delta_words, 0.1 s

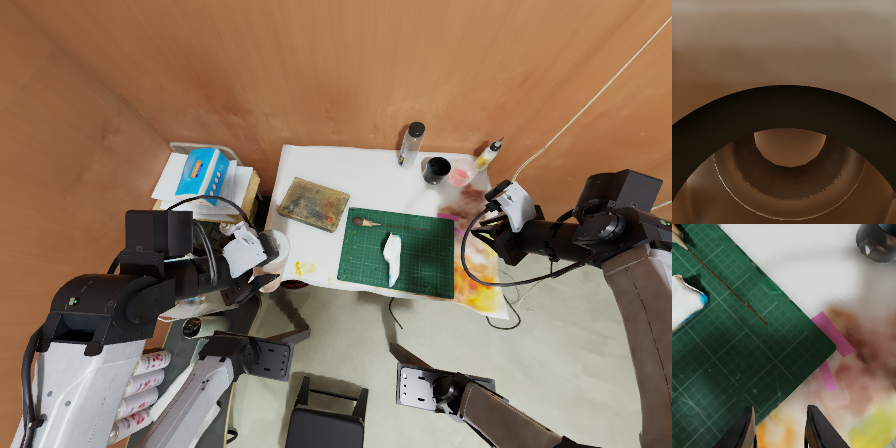R 270 483 165, -36 82 44, 79 2 61, 25. L -172 447 93, 47 82 32, 50 5 -86, 61. Camera 643, -7 93 36, 100 7 0

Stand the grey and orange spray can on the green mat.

R right 0 open 1 L right 76 up 18 away 33 tipaway 5 cw 14 tipright 11 close 40
